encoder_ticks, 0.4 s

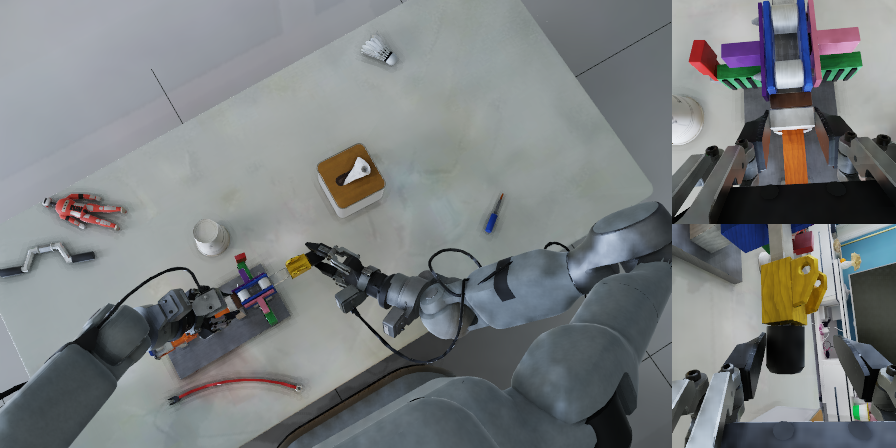R joints -36 36 -66 99 -17 -19 36, 387 -79 117, 79 50 -34, 43 -6 90, 58. L joints -12 -38 89 -96 -42 11 27, 374 110 110, 2 -50 -86, -100 -4 0, 34. Camera 143 0 1365, 21 -12 -97, -48 -88 0
1638,2457,1292,3172,1860,1832,2462,58,1914,1614,3059,959,1573,2173,2354,34

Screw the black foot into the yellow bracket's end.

1559,2559,1294,2994,1779,1807,2692,58,1914,1614,3059,959,1573,2173,2354,0
